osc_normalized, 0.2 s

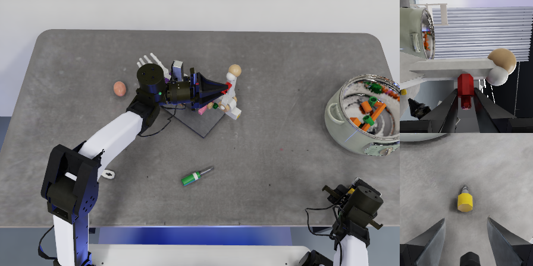R 208 -458 57, 51 -48 -72, -67 -75 3, 42. L 431 -67 280, 9 -100 1, -2 1 100, 16. Camera -1 4 928, 43 -2 -90, 0 -100 2

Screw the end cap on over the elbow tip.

[0.048, -0.044, -0.066, 0.000, 0.000, 0.000, 0.03, 0.000, 0.000, 0.000, 0.000, 0.000, 0.000, 1.00]
